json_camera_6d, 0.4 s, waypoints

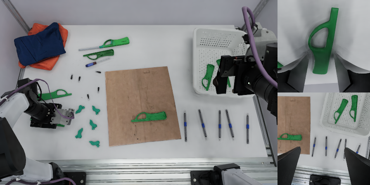R 272 -39 586, -9 -38 92, 99 -9 7, 90. L -410 117 876, 11 41 90, -13 91 -40, 46. Camera 870, 1 -39 -92
{"right": {"position": [0.272, -0.039, 0.586], "rotation": [-0.057, -0.921, -0.384, 0.994, -0.088, 0.065], "gripper": 0.090}, "left": {"position": [-0.410, 0.117, 0.876], "rotation": [0.985, 0.072, -0.156, -0.129, 0.908, -0.398], "gripper": 0.046}}

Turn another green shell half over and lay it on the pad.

{"right": {"position": [0.225, -0.031, 0.608], "rotation": [0.224, -0.830, -0.511, 0.923, 0.012, 0.385], "gripper": 0.090}, "left": {"position": [-0.400, 0.105, 0.845], "rotation": [0.989, 0.007, -0.144, -0.060, 0.929, -0.365], "gripper": 0.023}}
